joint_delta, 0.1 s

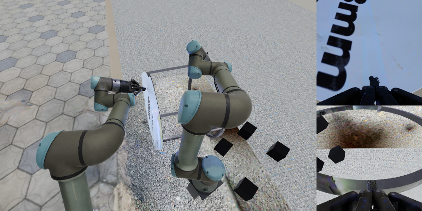R joints 49 -83 99 -130 -123 62, 451 -658 621, -10 -63 -77, 95 -29 11, 1. L joints 60 -55 81 -146 -148 70, 604 -205 587, -19 -87 -46, 93 -31 21, 1. Camera -69 118 1321, 53 -34 -77, -54 -84 0

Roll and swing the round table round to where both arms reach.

R498497505500499499499 L500500500500500500499
